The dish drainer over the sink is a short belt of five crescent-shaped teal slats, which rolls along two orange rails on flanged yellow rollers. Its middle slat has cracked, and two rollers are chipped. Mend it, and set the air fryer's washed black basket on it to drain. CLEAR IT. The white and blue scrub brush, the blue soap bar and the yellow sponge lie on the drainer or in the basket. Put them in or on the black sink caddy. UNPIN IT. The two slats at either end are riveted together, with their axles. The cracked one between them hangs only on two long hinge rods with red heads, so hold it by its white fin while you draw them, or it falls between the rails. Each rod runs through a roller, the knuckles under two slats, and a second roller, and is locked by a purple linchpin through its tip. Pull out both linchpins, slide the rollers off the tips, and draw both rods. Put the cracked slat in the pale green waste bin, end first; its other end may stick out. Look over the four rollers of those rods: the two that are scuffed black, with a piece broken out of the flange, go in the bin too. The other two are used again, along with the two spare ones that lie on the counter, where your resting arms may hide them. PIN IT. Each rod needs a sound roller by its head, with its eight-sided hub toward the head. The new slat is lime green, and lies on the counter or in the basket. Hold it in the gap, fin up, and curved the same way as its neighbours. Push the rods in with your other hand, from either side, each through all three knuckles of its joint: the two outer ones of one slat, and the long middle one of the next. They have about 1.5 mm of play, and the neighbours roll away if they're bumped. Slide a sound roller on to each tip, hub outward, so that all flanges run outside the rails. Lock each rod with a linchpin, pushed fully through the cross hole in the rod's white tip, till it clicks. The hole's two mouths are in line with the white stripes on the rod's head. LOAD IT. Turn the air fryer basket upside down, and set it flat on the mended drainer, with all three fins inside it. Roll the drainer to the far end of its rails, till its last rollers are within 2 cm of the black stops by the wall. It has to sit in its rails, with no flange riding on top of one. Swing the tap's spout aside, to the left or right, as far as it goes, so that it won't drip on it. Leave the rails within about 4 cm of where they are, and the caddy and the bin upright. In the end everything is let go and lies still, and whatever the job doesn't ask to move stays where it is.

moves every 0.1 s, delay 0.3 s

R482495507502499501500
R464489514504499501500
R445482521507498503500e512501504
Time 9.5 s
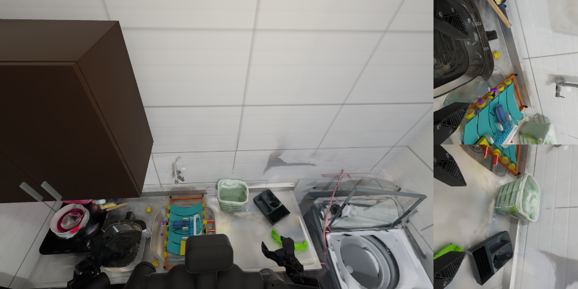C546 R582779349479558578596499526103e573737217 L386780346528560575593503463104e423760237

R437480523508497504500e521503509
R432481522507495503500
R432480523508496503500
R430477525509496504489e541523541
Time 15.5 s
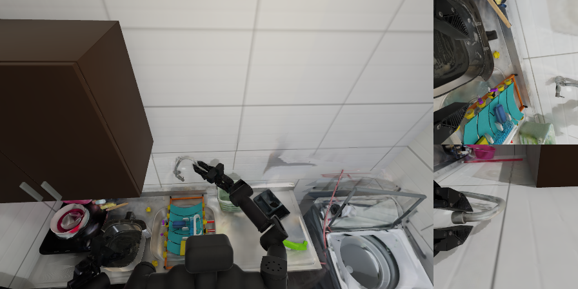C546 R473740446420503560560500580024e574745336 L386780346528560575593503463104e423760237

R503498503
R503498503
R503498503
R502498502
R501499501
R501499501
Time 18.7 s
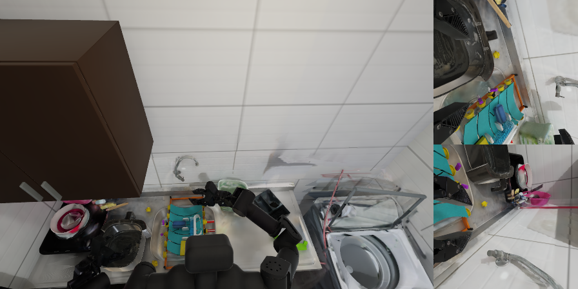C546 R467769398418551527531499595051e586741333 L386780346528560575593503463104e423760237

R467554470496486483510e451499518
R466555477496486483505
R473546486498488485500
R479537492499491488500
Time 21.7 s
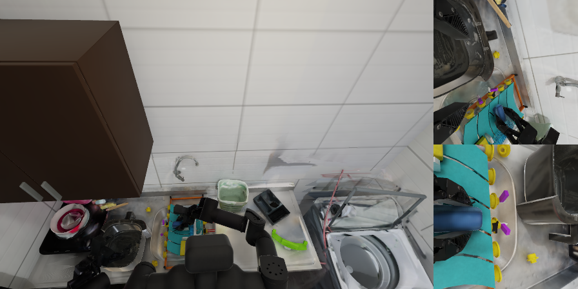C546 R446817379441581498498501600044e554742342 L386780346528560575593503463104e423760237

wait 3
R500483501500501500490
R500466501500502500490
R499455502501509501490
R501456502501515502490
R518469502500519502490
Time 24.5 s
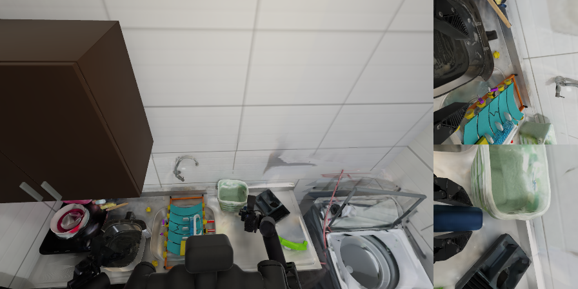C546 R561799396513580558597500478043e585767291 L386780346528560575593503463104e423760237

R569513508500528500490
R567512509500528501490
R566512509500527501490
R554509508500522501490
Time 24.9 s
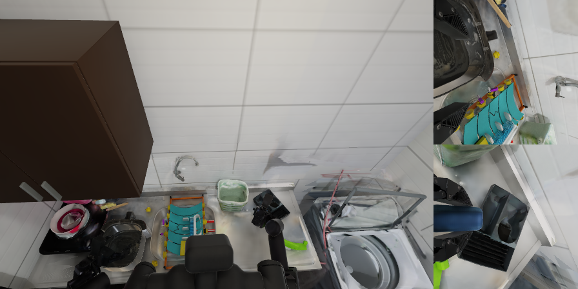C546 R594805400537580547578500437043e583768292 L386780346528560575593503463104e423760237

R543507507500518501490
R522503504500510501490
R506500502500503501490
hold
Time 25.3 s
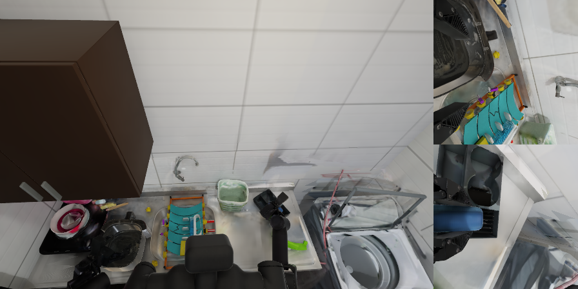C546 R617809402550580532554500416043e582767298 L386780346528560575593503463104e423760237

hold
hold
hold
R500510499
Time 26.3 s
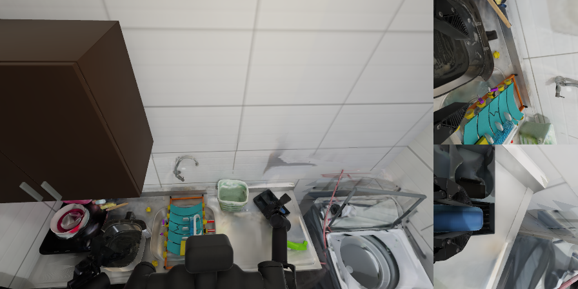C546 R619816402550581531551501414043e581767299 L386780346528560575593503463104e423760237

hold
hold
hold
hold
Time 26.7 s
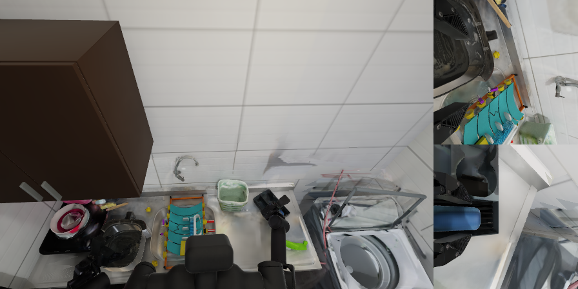C546 R618818402550581530551501414054e580767299 L386780346528560575593503463104e423760237

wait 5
R500483500
R499466500
R498465503502499499500
R496478503
R478491497501494500500
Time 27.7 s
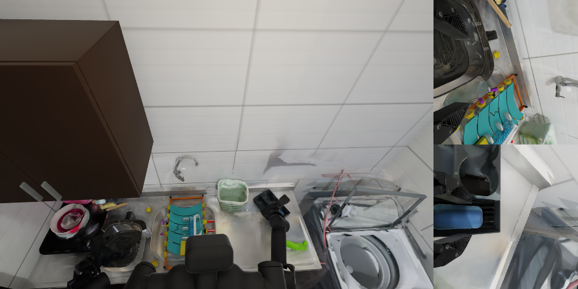C546 R617813401550582529551499414054e580767299 L386780346528560575593503463104e423760237

R461494495501490501500
R443498491500486501500
R435499489499485500500
R430501488499484500508
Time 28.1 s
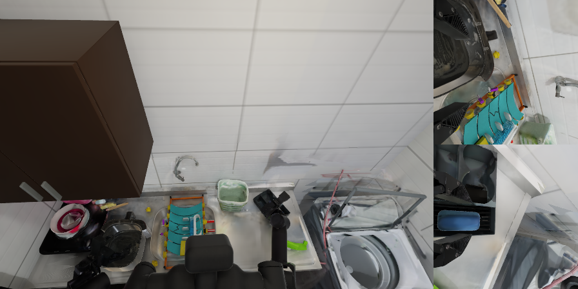C546 R612807401549581533555500417054e580767298 L386780346528560575593503463104e423760237

R429501489500484501508
R429500489500485501511
R430500488499485501507
R429500489499484501510e492502495
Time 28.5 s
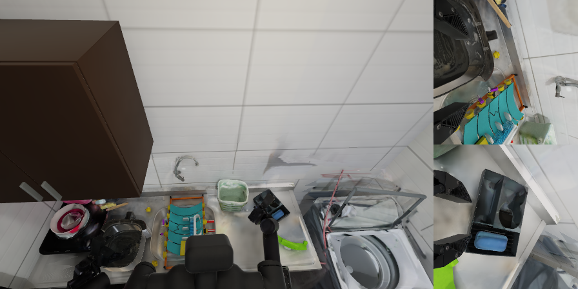C546 R587807398541581542572500430058e575770292 L386780346528560575593503463104e423760237

R430499489500485501507e494502498
R430499489500485500510
R430499489500485501507
R428498489500484501509
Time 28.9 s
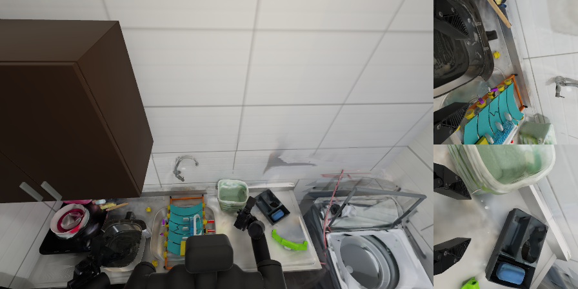C546 R559807394530582548585500447069e569772289 L386780346528560575593503463104e423760237

R430497490500485501507
R429497490500485501509e486499514
R430498490500485501506e486498517
R430497490500484500508
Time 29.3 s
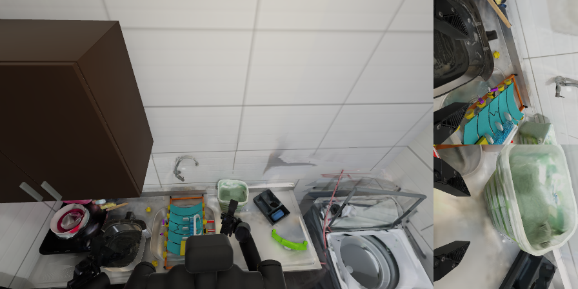C546 R531807389519583553594500466078e564773290 L386780346528560575593503463104e423760237

R429496490499484500506
R430494490500484501505
R433492491500485501500e480493525
R446492492500487500500e489491528
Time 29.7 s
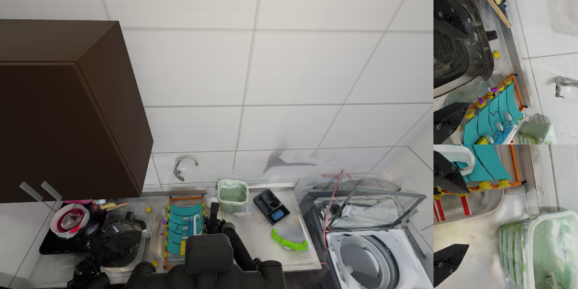C546 R500807384506584555600500490088e556772297 L386780346528560575593503463104e423760237

R459491497501490500500
R478494500501495500500
R491496500e500497509
R499499501e503498505
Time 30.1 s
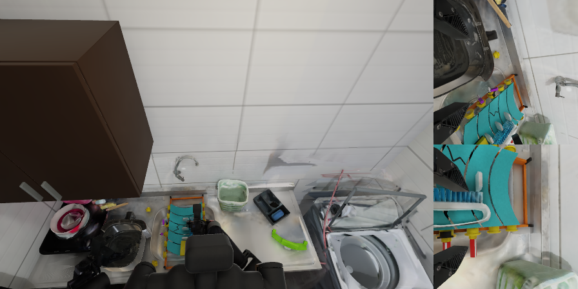C546 R480805381496584554600500507090e550770304 L386780346528560575593503463104e423760237

hold
hold
hold
hold
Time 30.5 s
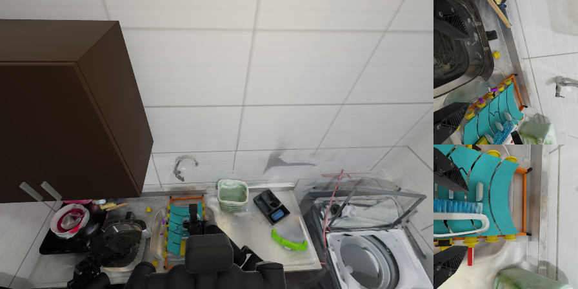C546 R476804381494584554600500510090e549769307 L386780346528560575593503463104e423760237

R499510506
R498521511
R500525510
R501522507499501499500e509495512
R501520504e510495513
R502519505
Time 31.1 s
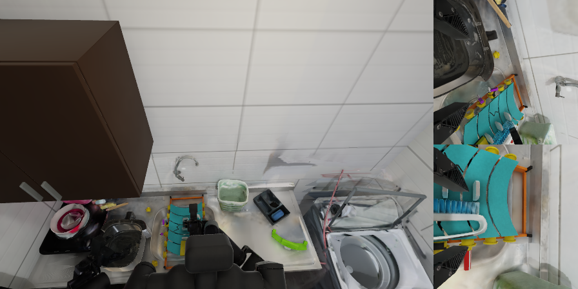C546 R475810384494583555600501510090e550768309 L386780346528560575593503463104e423760237

R501511502500500499460
R501504500500500500460
R500500500500500500460
R500500500500500500460
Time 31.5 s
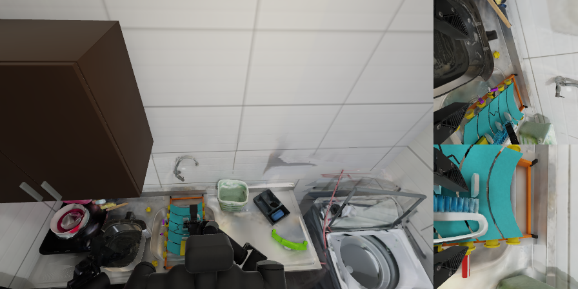C546 R475817386495584554600500509086e552767311 L386780346528560575593503463104e423760237

R500500500500500500460
R500501500500500500460
R500500500500500500460
hold
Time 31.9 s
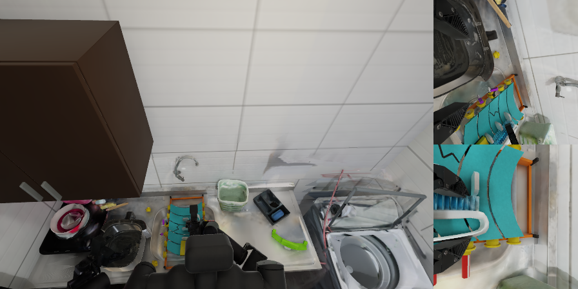C546 R475817386495584554600501509065e552767311 L386780346528560575593503463104e423760237

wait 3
R501484500
R503468500
R509464504499501502490
R516471505498502502490e516493514
R536469507495505502490e570446569
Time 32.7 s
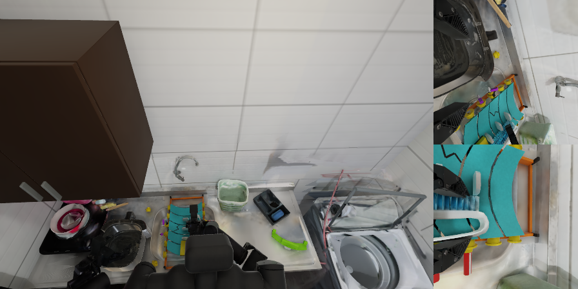C546 R476812385496584553600500509065e554766314 L386780346528560575593503463104e423760237

R551461509494506502490
R573454517494508499490e586415563
R574451521495508498490e567431530
R559453514495507501490
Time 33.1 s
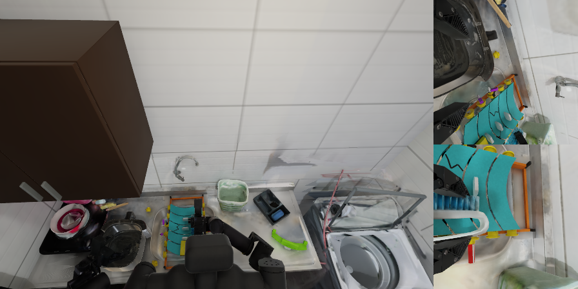C546 R484801383491590544600508504065e568755324 L386780346528560575593503463104e423760237

R557456511494507503490
R558458512493508503490
R559459514493509503490e540460489
R559461516494510503490e536461487
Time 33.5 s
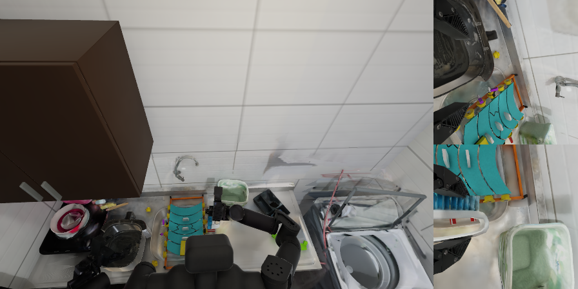C546 R512784387495594534599508492065e594731335 L386780346528560575593503463104e423760237

R561464520494511503490
R561473524494512503490
R563480528494514503490
R563493530495517500490
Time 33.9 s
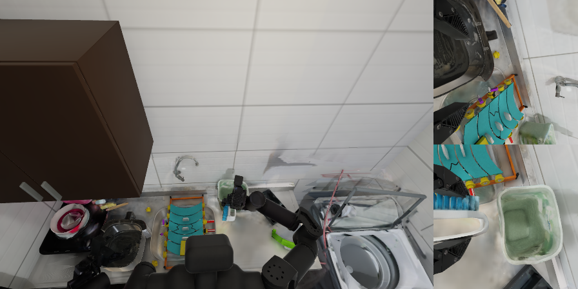C546 R535770391494597522597511478065e607719330 L386780346528560575593503463104e423760237

R562501532498519496490e506485497
R558510531499520493490e501488502
R559514533500521491490
R557520532500521490490
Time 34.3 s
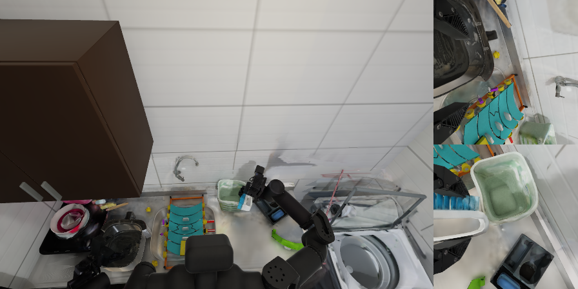C546 R557766401497599517591510459065e612713326 L386780346528560575593503463104e423760237

R554523531500521490490
R549526531501519490490
R546529531503518489490
R536534530505515490490e479505518
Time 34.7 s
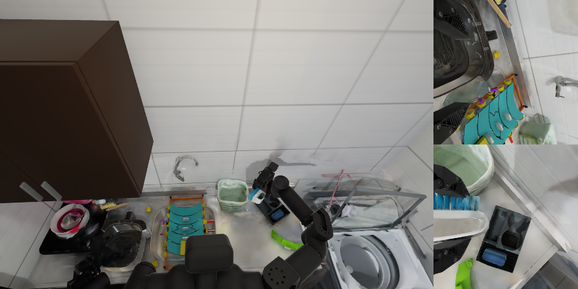C546 R584774416517597515572498431065e609712330 L386780346528560575593503463104e423760237

R528539529506513490490e475508519
R516545529509508489490
R503552529511503490490
R495551520508500493490
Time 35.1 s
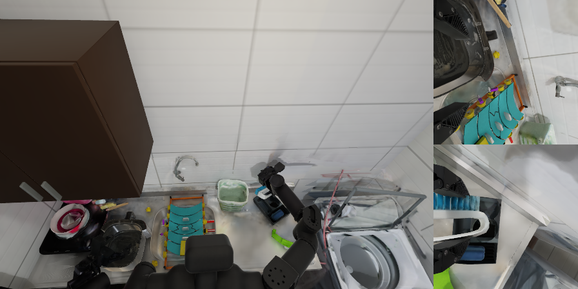C546 R601787429535592516554494416065e601716336 L386780346528560575593503463104e423760237

R495542514506500494490
R497522507504500497490
R497509499
hold
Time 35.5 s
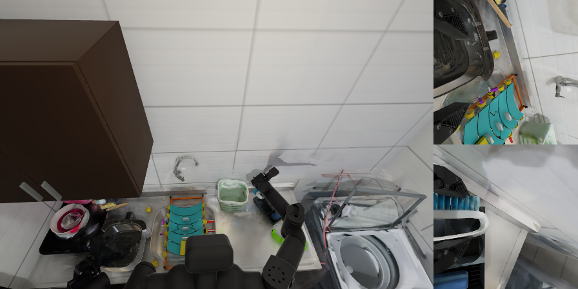C546 R602803439545585527551500414065e592722341 L386780346528560575593503463104e423760237

hold
hold
hold
hold
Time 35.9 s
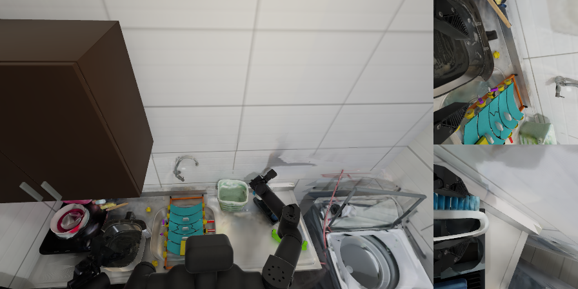C546 R601807439546584528551501414065e589725341 L386780346528560575593503463104e423760237

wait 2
R501511500
R502521500
R502526498499500499490
R502526498
R501516499499500499517
R500506498499500499517
R499501499500500500515
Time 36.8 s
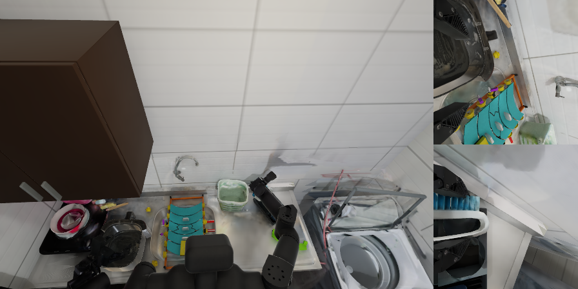C546 R602814440546584529551501414065e586728342 L386780346528560575593503463104e423760237

R499501499500500500507
R501501499
hold
hold
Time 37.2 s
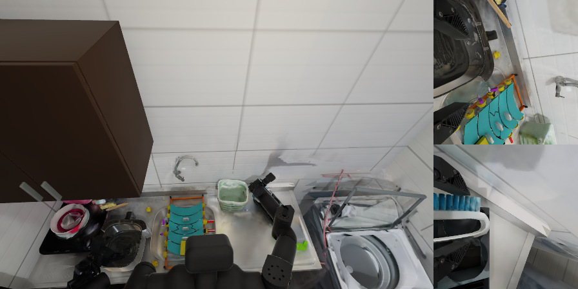C546 R602816440547584529551501414081e584729342 L386780346528560575593503463104e423760237

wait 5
R500482500
R500464500
R499460500501496500500
R498467496501493501500
R498466478500484501500
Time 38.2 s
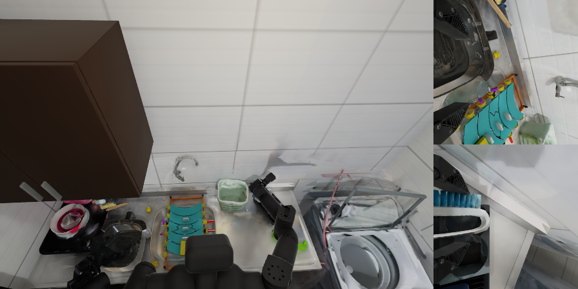C546 R602811438548584527551499414081e589727340 L386780346528560575593503463104e423760237

R498458466500476502500
R489463460500472501500
R475471460500472501500e541484456
R460482458499471501505e528490463
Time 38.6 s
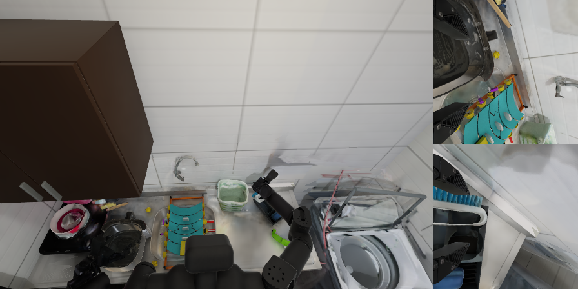C546 R601798430539585536568499427081e604720331 L386780346528560575593503463104e423760237

R456487458498472501505
R451492457498471500507
R449492459499471500505
R447495458499472501506
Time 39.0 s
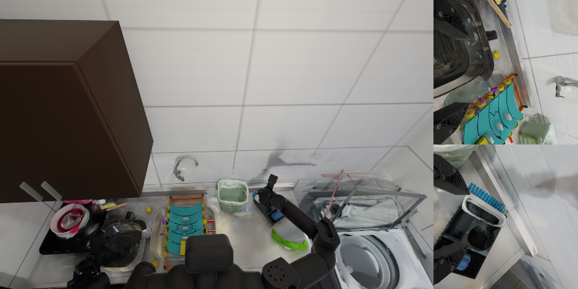C546 R588789413522586546592499460084e619713316 L386780346528560575593503463104e423760237

R446496458498472501505
R444498458498471500506
R443498459499471500505
R442500459499471500506e496510506
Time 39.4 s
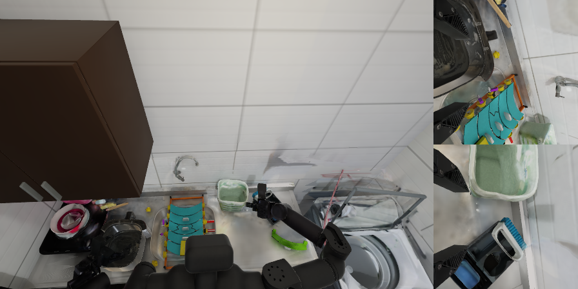C546 R566788397501587549600499500090e623710309 L386780346528560575593503463104e423760237

R440501460499471500500e492515512
R438503461498472501505
R439504461498471500500
R439505464499471500500
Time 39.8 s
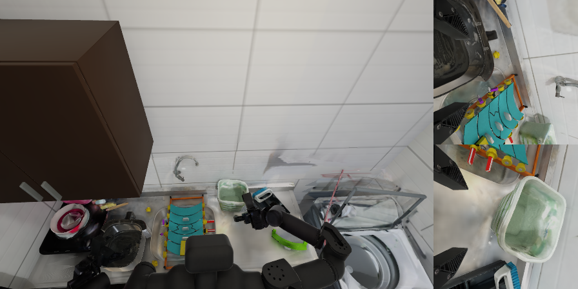C546 R543788381482588544591498541096e621712312 L386780346528560575593503463104e423760237

R438506464499471500500
R438509466499471499500
R438511468499471499500e457527536
R438515472499471499500e450529534
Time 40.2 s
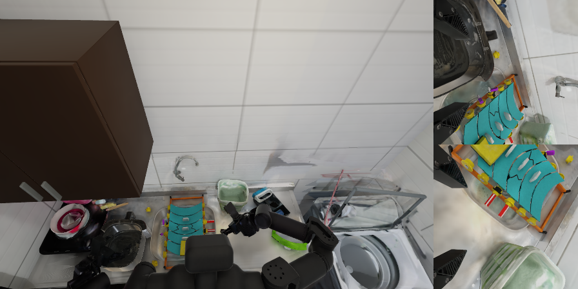C546 R519791366468589531568499574099e613719322 L386780346528560575593503463104e423760237

R435517472498471500500
R437518473499472499500
R439519473499472499500
R450515478499477499500
